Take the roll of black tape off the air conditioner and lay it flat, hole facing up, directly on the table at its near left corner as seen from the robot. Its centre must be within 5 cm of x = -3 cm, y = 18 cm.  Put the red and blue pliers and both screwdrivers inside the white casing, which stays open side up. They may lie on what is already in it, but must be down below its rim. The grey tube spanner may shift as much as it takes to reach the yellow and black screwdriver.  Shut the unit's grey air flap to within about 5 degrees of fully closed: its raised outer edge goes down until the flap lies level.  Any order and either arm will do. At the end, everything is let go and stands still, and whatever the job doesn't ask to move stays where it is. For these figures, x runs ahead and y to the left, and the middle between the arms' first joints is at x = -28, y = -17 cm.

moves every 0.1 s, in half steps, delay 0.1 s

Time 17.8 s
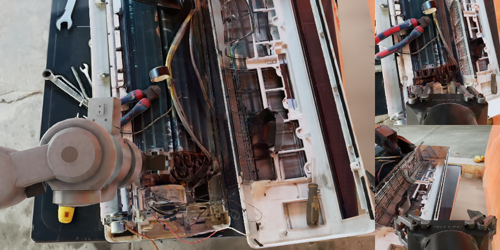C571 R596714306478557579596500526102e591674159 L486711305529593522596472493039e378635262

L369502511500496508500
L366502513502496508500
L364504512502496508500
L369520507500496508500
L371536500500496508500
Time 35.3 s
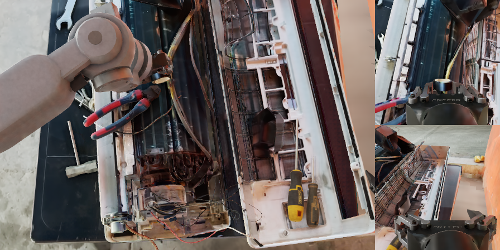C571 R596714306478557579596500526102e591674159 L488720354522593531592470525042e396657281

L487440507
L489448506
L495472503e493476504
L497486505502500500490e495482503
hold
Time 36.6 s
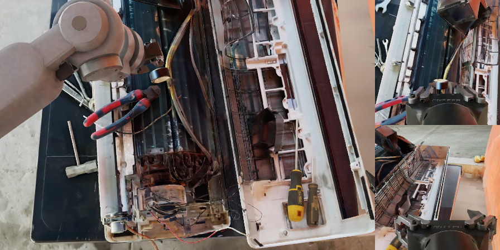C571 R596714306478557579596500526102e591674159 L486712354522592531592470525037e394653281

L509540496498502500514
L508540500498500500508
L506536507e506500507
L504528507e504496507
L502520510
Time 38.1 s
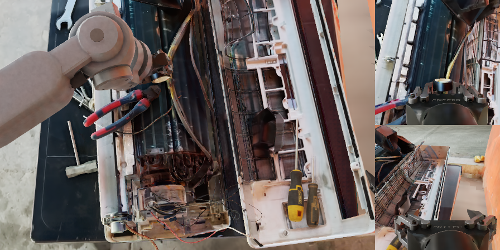C571 R596714306478557579596500526102e591674159 L488722355523593530592469525042e396655282

L496496499
L498496500
L498496500
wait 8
L500494498
L497488496
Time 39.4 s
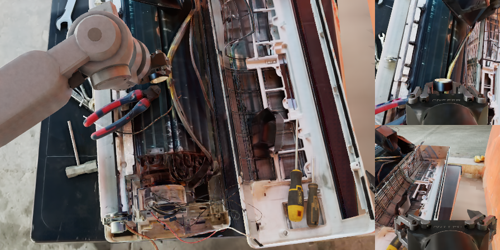C571 R596714306478557579596500526102e591674159 L488721355522593530592470525042e395654281

L498490498
hold
hold
hold
L496478501
L490456500
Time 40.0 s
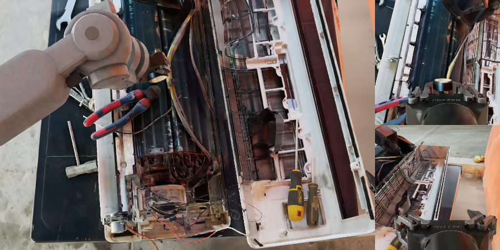C571 R596714306478557579596500526102e591674159 L487719354522593530592470525042e394653280

L477442497506502501490
L464444485508504500490
L442468457519508502490
L424488438527512505490
L419506413528514506490
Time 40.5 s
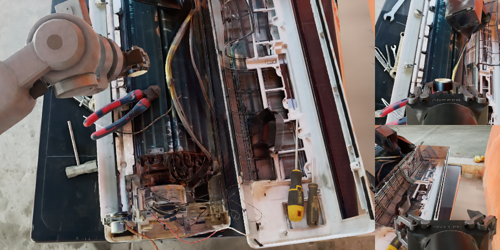C571 R596714306478557579596500526102e591674159 L475708350522589539593469519042e385645269

L421502414529514504490
L421504412527516505490
L418510411526514505490
L418516409526514505490
L420522408528514506490
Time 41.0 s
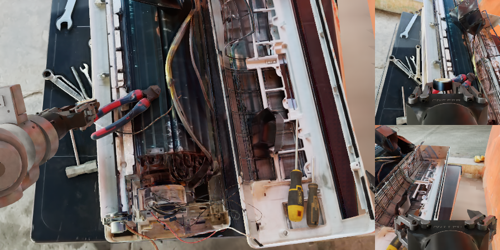C571 R596714306478557579596500526102e591674159 L452707332524576561596471498042e371622230

L422538408528514506490
L426552407528514506490e527400482
L429574413530512506490e508456529
L434590416530512506490
L445604422528512506490
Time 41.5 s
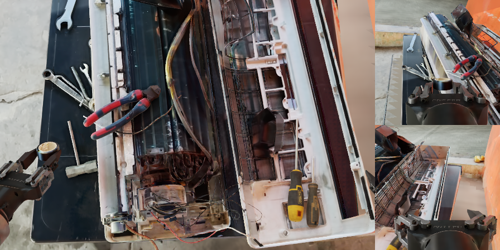C571 R596714306478557579596500526102e591674159 L435716312530554579595480477042e375600216

L451612431528512508490
L475620440524514507490
L478582464522508506490e503626397
L493608457529514504490e531680344
L504638448537518502490e580740294
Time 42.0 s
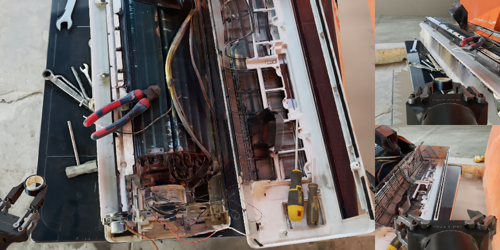C571 R596714306478557579596500526102e591674159 L425732301532541585594491468042e373619212

L521670443541522502490e651806254
L548684453532520497490e661806303
L574688470519514492490e653780382
L574646491508510490490e619700451
L523572503
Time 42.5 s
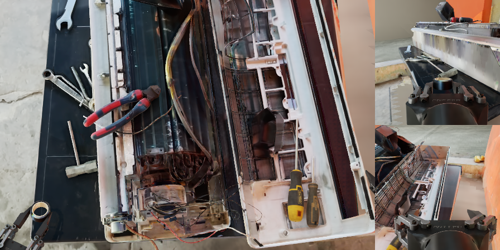C571 R596714306478557579596500526102e591674159 L425758293541524588591500458041e393657179

L484520501498498502515
L497506496500500500515e511508494
L501504496500500500512e511506492
L498504498
hold
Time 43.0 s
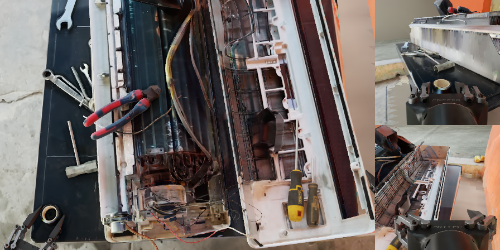C571 R596714306478557579596500526102e591674159 L426763293541524588591500458054e399666178

hold
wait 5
L502476500495504503500
L502450500491508508500
L509406512488514513500e475412470
L517382521482518514500e470390474
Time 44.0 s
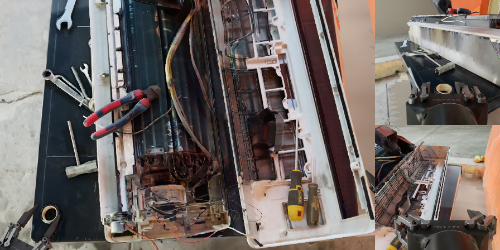C571 R596714306478557579596500526102e591674159 L425758293542531585589501455054e395658177

L525362540483520516500
L535362550483522516500
L542366555483522516506
L544372554481522516506
L562388563479524519506e459446558
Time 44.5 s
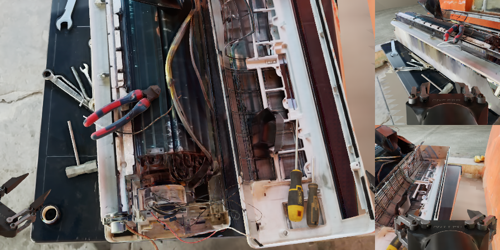C571 R596714306478557579596500526102e591674159 L428728303548554569581504441057e385632180

L576402570480526521500e446470593
L597432572479526519500
L603456575479524519500
L610476577479522519505
L608488578481520518505e476484721
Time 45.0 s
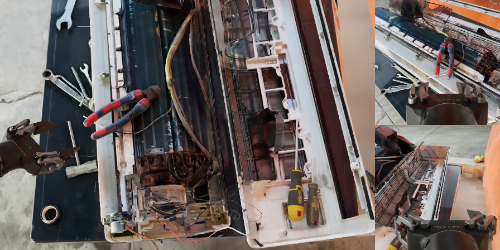C571 R596714306478557579596500526102e591674159 L449710322548575545567502425062e373626210

L591506567483518518505
L578516559485516515500
L545526538491508508500
L513534522
L502530502
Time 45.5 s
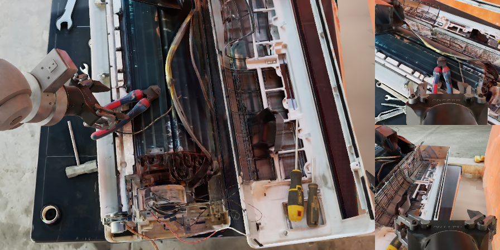C571 R596714306478557579596500526102e591674159 L469712336544584531556501417066e374619253

L502512498
L500504498
L500504498
L500504498
hold
hold
